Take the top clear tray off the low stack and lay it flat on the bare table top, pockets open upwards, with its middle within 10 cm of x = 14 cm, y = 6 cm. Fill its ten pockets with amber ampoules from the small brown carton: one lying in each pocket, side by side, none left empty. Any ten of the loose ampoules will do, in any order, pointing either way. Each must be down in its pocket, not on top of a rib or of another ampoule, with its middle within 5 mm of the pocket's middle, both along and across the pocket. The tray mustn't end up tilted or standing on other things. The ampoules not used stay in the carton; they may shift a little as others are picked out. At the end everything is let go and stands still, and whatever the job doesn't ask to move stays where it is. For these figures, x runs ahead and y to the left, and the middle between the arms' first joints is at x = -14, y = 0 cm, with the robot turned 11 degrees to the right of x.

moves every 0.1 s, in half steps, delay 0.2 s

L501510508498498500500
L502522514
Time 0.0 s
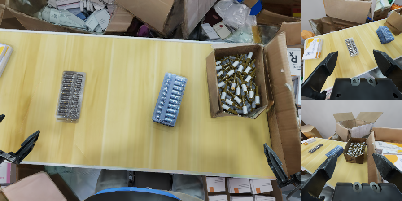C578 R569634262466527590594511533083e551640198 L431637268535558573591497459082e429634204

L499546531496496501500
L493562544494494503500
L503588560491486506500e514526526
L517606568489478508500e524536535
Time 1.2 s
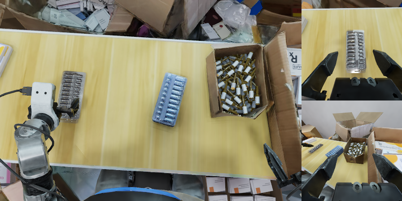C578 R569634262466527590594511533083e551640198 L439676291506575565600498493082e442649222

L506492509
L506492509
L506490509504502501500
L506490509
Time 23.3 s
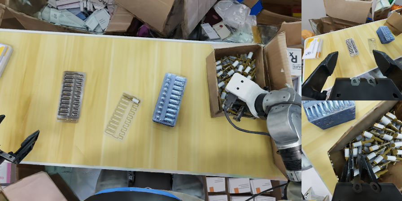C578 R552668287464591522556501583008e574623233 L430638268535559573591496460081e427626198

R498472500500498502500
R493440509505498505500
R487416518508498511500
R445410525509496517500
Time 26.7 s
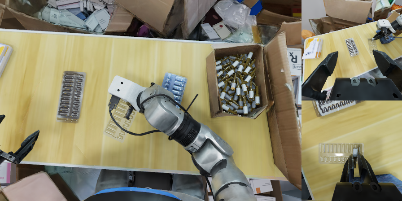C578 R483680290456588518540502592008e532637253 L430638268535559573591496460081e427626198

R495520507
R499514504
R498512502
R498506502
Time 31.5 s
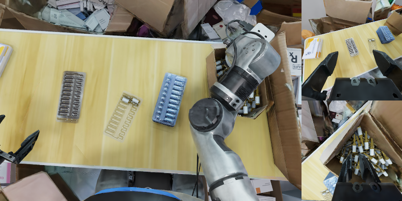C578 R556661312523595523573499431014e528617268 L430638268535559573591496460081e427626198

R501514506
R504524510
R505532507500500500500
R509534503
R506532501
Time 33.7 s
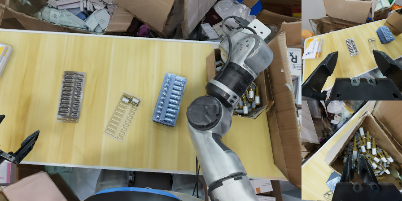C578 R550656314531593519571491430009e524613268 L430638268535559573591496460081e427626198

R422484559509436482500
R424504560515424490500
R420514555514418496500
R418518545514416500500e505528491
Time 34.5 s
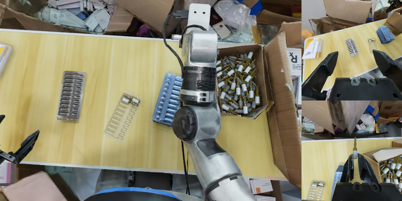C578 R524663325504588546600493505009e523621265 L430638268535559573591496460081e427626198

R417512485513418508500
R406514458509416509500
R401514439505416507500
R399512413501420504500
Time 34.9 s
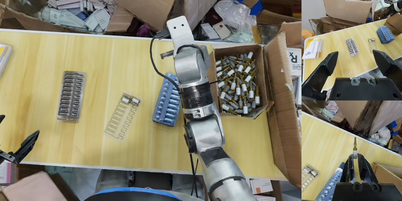C578 R514669321481587546590496544009e528629260 L430638268535559573591496460081e427626198

R401508398496424501500
R411504386493434497500
R423504383491444495500
R437504397493458493500
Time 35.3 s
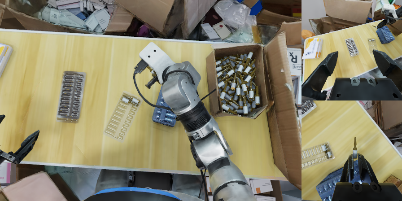C578 R497674300463589526557500582009e532636254 L430638268535559573591496460081e427626198

R450504415497468492500
R469508446499482494500
R477510467500490498500e480516479
R484502490e483512482
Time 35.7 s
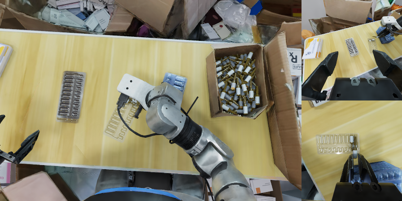C578 R490677285464592514540501592009e532639251 L430638268535559573591496460081e427626198

R493496507
R502492514504504501500
R498490510503504504500
R497490509503504504500
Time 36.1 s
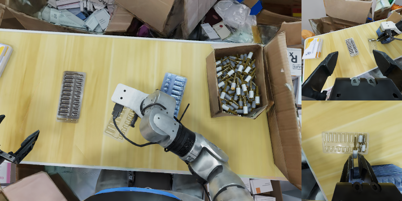C578 R489678284465593514539501592009e530640249 L430638268535559573591496460081e427626198

R498490510505504503500
R498492510503504504500
R497494507
R498496502
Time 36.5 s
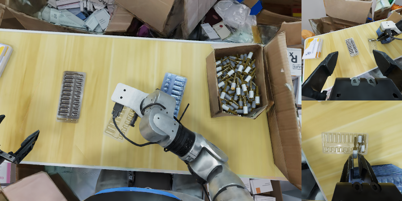C578 R488677285464592515540501592009e530640249 L430638268535559573591496460081e427626198

hold
hold
hold
hold
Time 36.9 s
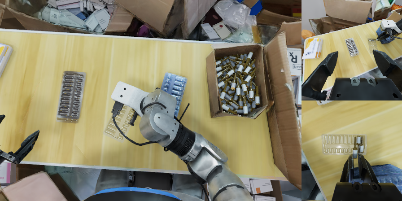C578 R488677285463592515540501592009e530640249 L430638268535559573591496460081e427626198

R496506501
R490514502
R488524502
R490530502
R494530501
R494526499
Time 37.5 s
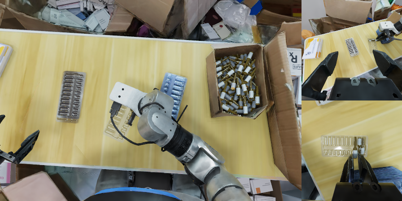C578 R487680286464592516541500591009e528641248 L430638268535559573591496460081e427626198

R496520499
R495514497
R495508495
R495506495
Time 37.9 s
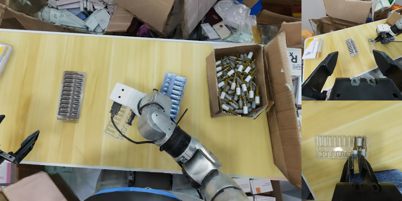C578 R487683286464592516541500591009e527641247 L430638268535559573591496460081e427626198

R495504495498498502506
R495504495498498502506
R495502495498498500505
R497502494
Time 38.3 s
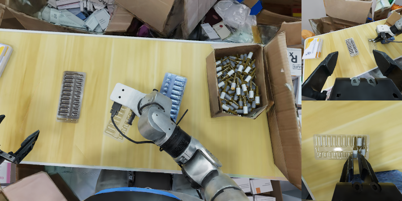C578 R486683286464592516540500591014e527641246 L430638268535559573591496460081e427626198

R497502494
R497500496
R504488499500500502500
R509474503
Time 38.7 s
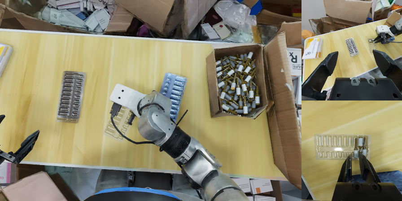C578 R486683286464592516540500592014e528641247 L430638268535559573591496460081e427626198

R532452509506502509500
R549438517508502513500e549502502
R579420526514508522500e574502494
R594412534514514526500
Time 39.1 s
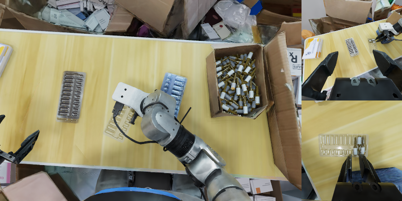C578 R492676287459590517541501591014e535641247 L430638268535559573591496460081e427626198

R613404539520524527500
R611402537521532529500
R621408536524542527500
R631416536524550525500
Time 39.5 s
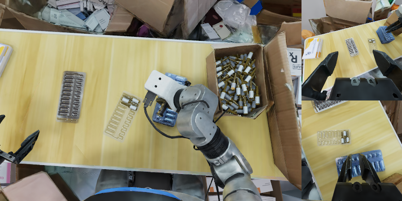C578 R511662292450580533554499584014e547641244 L430638268535559573591496460081e427626198

R643442532523546519500
R653464533522542513500e551494450
R661490521516542501500e549492450
R662504513509546494500
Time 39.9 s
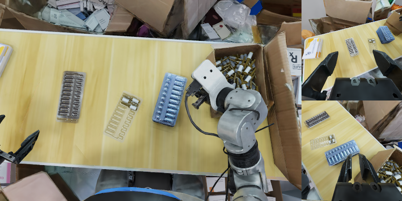C578 R534654297454571554574497568014e555641237 L430638268535559573591496460081e427626198

R637512497496556488500
R621516485485566482500
R592520477477566481500
R569522477477560483500
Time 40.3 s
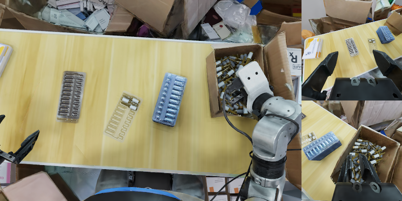C578 R553656297472573562589495546014e559640233 L430638268535559573591496460081e427626198

R545522487484542486500
R533522493488528490500
R524514498495516493500
R518506499497510494500
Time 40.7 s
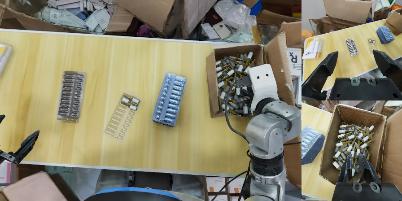C578 R560661294493581558597493523014e560639234 L430638268535559573591496460081e427626198

R516498499501506496500
R516496499
R514496500
R516496499
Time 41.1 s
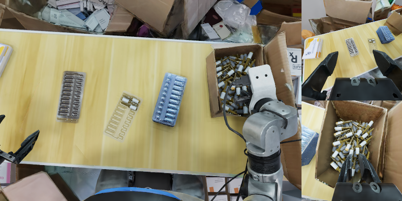C578 R561662294494582557598493520014e559639234 L430638268535559573591496460081e427626198

R512496500
R510498498
R506500499
R504500499
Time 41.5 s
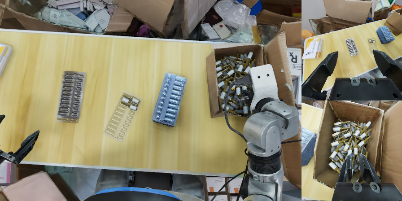C578 R562661294496582557598491519014e559639234 L430638268535559573591496460081e427626198

hold
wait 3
R500506500501498492500
R500514502501498484500
R497522509503498483500
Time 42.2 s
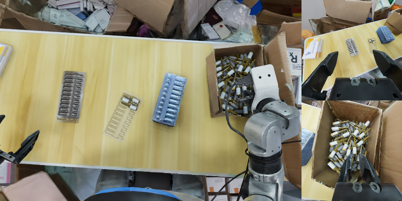C578 R563662294498582557598490519014e558640234 L430638268535559573591496460081e427626198

R494524513504496487500
R496522515503496491500
R500520512
R500514510
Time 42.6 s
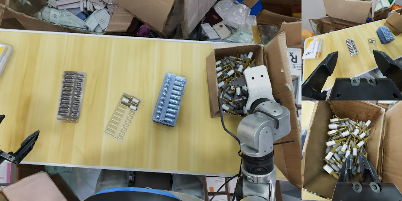C578 R563666296504581559596481520014e555642233 L430638268535559573591496460081e427626198

R497510509e479510505
R495506505e481508505
R496502503
R494504501
